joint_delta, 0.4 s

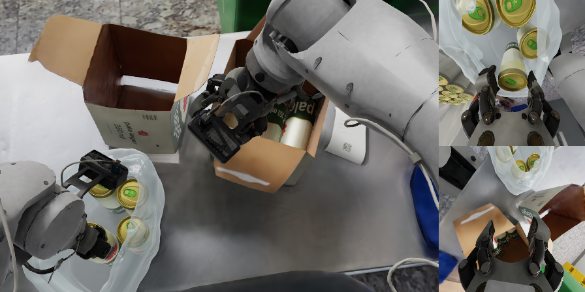R joints 58 -91 -72 -75 -41 -49 -54, 447 -19 278, -14 51 -85, 76 61 24, 73. L joints 104 69 -108 -124 -54 0 -43, 310 202 190, 1 -1 -100, -59 -81 0, 61. Camera 180 7 912, 35 -4 -94, -12 -99 0

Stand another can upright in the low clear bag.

R489478477548413499442499 L542510505497514515538471
